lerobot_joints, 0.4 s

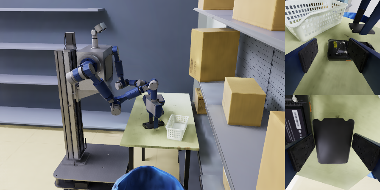R joints -65 111 88 -91 -20 117 -28, 426 -171 54, 0 0 -100, 50 -87 0, 66. L joints -98 -85 138 -101 -30 42 15, 460 -9 71, 37 -81 -45, -88 -46 11, 54. Camera 519 -1776 857, -10 93 -34, 99 10 0
{"right_j1.pos": -64.8, "right_j2.pos": 110.6, "right_j3.pos": 88.0, "right_j4.pos": -91.4, "right_j5.pos": -20.2, "right_j6.pos": 117.2, "right_j7.pos": -28.2, "right_grip.pos": 77, "left_j1.pos": -98.0, "left_j2.pos": -84.5, "left_j3.pos": 138.5, "left_j4.pos": -101.4, "left_j5.pos": -30.2, "left_j6.pos": 42.2, "left_j7.pos": 15.4, "left_grip.pos": 63}

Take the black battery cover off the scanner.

{"right_j1.pos": -67.9, "right_j2.pos": 105.8, "right_j3.pos": 90.5, "right_j4.pos": -92.9, "right_j5.pos": -17.0, "right_j6.pos": 114.7, "right_j7.pos": -31.5, "right_grip.pos": 61, "left_j1.pos": -104.8, "left_j2.pos": -84.7, "left_j3.pos": 137.4, "left_j4.pos": -110.8, "left_j5.pos": -25.5, "left_j6.pos": 71.2, "left_j7.pos": -7.4, "left_grip.pos": 76}
